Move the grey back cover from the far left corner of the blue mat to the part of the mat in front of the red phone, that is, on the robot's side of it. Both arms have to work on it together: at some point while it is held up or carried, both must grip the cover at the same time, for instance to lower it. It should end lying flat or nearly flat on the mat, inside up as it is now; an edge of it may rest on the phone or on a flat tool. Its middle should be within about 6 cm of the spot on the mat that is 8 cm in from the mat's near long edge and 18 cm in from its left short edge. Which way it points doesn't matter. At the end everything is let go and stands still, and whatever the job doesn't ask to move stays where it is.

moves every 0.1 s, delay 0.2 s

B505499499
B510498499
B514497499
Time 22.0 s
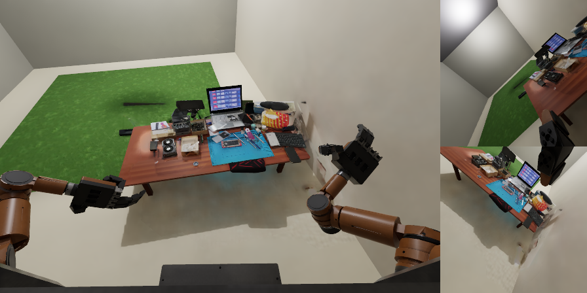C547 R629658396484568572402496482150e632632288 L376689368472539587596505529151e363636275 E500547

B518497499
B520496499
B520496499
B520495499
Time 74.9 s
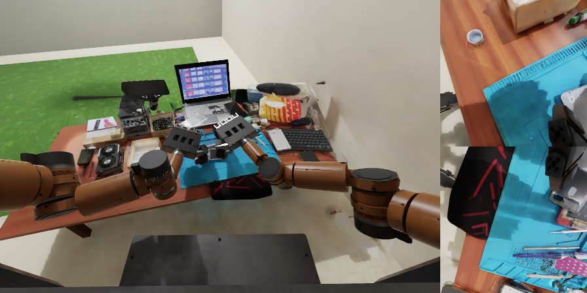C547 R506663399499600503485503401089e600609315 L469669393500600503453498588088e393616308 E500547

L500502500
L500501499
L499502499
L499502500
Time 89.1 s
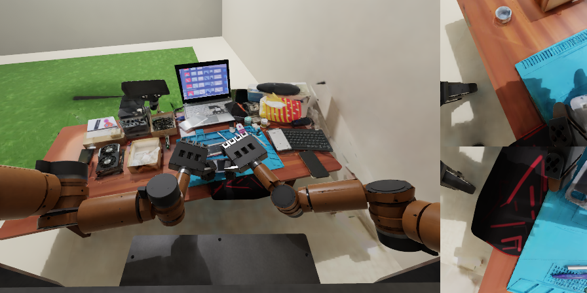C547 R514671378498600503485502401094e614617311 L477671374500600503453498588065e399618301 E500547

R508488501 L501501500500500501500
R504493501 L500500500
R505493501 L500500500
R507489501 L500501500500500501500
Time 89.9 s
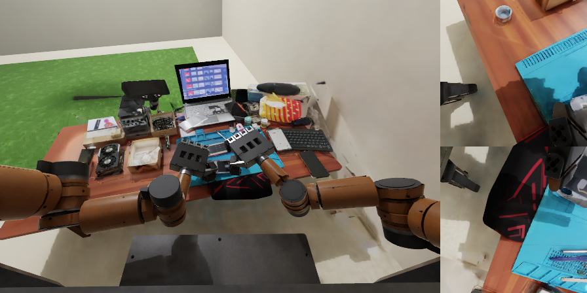C547 R519663378498600503485503401094e620616312 L478672374498600503453497588065e401618301 E500547

R504495500
R503496500
R505495500 L500500500
R505494500 L500500500500500501500
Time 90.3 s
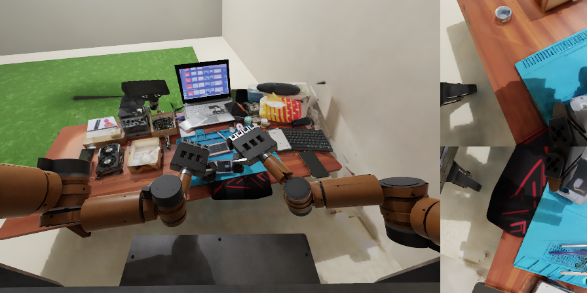C547 R521660378498600503485503401094e623616313 L478673374497600503453496588065e401617302 E500547

R505495499
R504495499 L500500500
R504496500
R503496500
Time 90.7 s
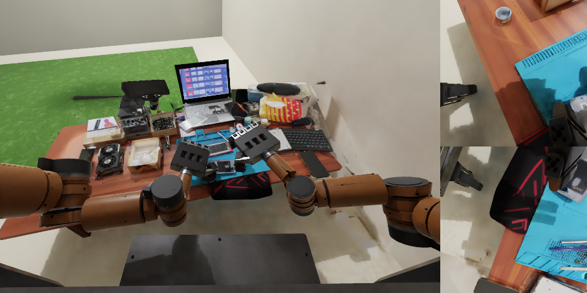C547 R523658378498600503485502401094e625616313 L478673374497600503453496588065e401617302 E500547

R503496500
R503497500
R503497500
R502497500 L500500500500500501500
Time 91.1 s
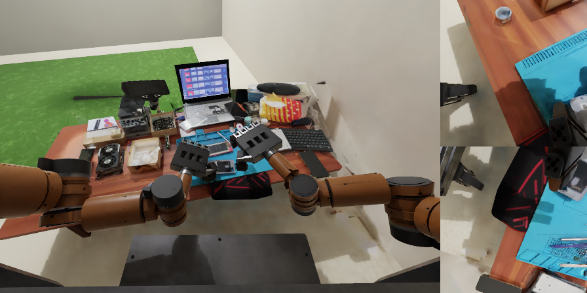C547 R525657378498600503485502401094e626616313 L478673374497600503453496588065e401617302 E500547

R502498500
R502498500
R502498500
R502498500 L500500500e501496504
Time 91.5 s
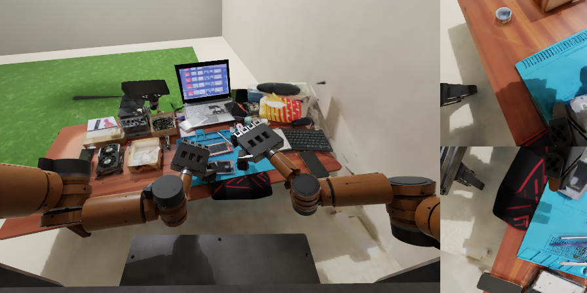C547 R525656378498600503485502401094e627616313 L478673374496600503453496588065e402617302 E500547

R501498500 Le501496505
R501498500
R502498500
R502498500
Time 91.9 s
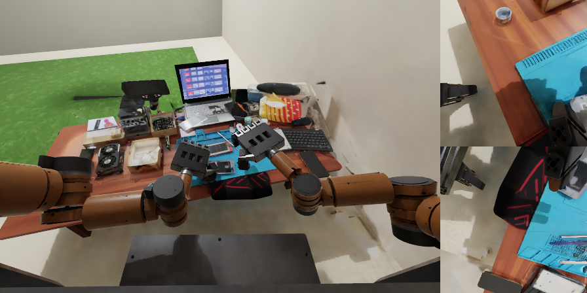C547 R526655378498600503485502401094e628616314 L478673374496600503453496588065e402616303 E500547

R502498500
R502498500
R502498500
R501498500
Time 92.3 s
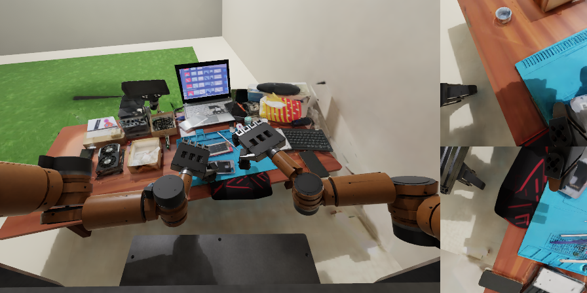C547 R527654378498600503485502401094e628616314 L478673374496600503453496588065e402616303 E500547

hold
hold
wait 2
L500500499500500501522
L500499499500500501522
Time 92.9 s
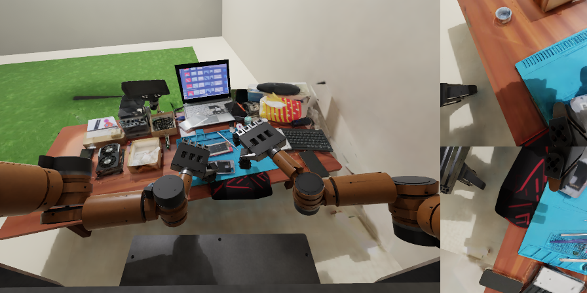C547 R527654378498600503485502401094e629616314 L478673374496600503453496588065e402616303 E500547

L501499499500500500506
L501499498
L500494498
L499489499
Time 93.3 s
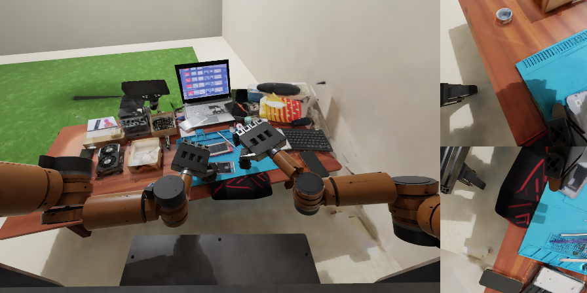C547 R527654378498600503485502401094e629616314 L478673374495600503453495588087e402616304 E500547

L495479499
L492470498
L485467494
L478466491
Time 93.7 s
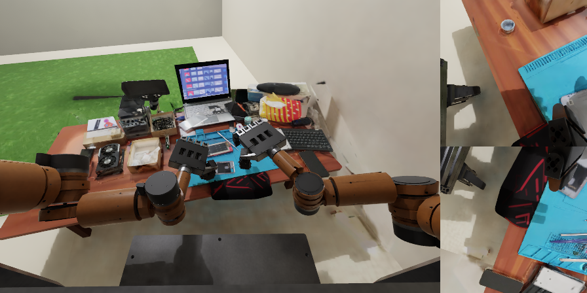C547 R527654378498600503485502401094e629616314 L475664373494600503453495588087e397615307 E500547

L473471489
L470476487
L480487492e483491514
L492496497e494490512
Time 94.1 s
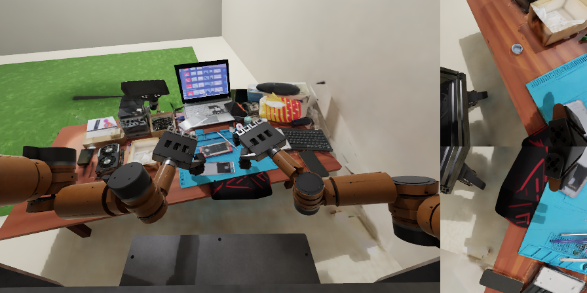C547 R527654378498600503485502401094e629615314 L464651367495600503453495588087e388614312 E500547

L496497499
L497498499
L497498498
L497499498
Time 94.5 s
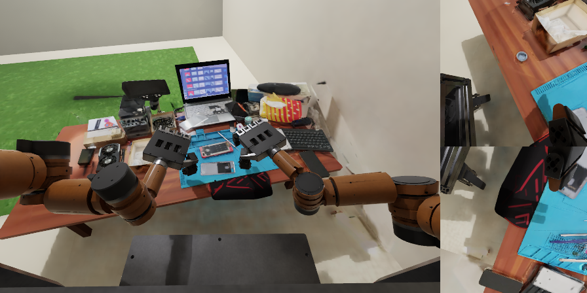C547 R527654378498600503485502401094e629615314 L461650366495600503453495588087e384612315 E500547

L497499499e499490509
L497499499e500488511
L498497500
L498498499
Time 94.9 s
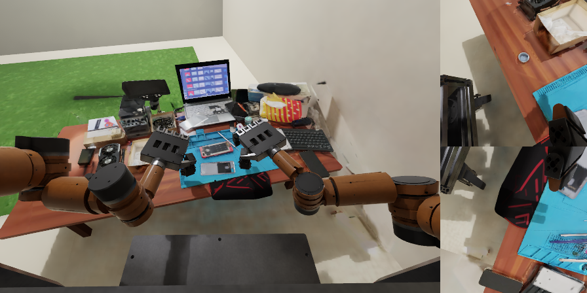C547 R527654378498600503485502401094e629615314 L460650366495600503453495588087e383610317 E500547

L498499499
L498499499e501491508
L498499499e501489509
L499498500
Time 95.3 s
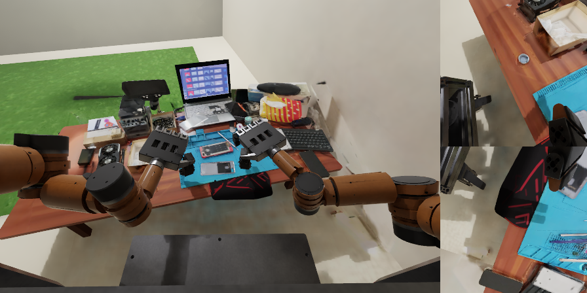C547 R527654378498600503485502401094e629615314 L459649365495600502453496588087e383608319 E500547

L498499499
L498499499
L498499499e501490508
L498499499e502488509
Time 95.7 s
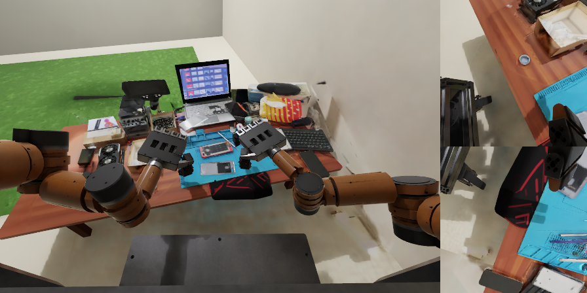C547 R527654378498600503485502401094e629615314 L458649365495600503453495588087e383606321 E500547

L499497501
hold
hold
hold
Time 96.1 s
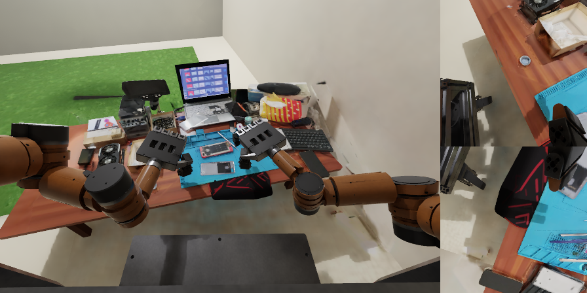C547 R527654378498600503485502401094e629615314 L457649364495600503453495588087e384603323 E500547

hold
hold
hold
hold
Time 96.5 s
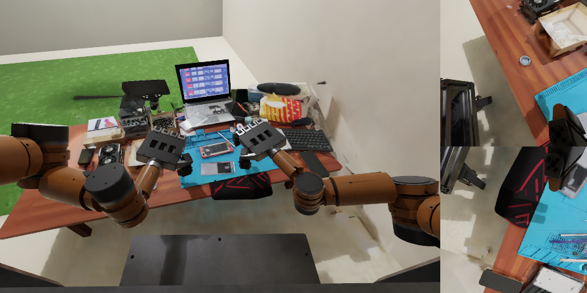C547 R527654378498600503485502401094e629615314 L457649364495600503453495588087e384603323 E500547

hold
hold
hold
hold
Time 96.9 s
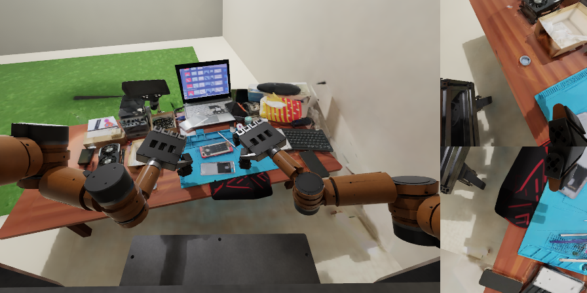C547 R527654378498600503485502401094e629615314 L457649364495600503453495588087e384603323 E500547

hold
hold
hold
hold
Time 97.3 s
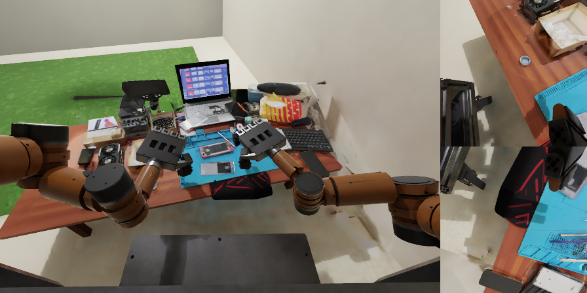C547 R527654378498600503485502401094e629615314 L457649364495600503453495588087e384603323 E500547

done
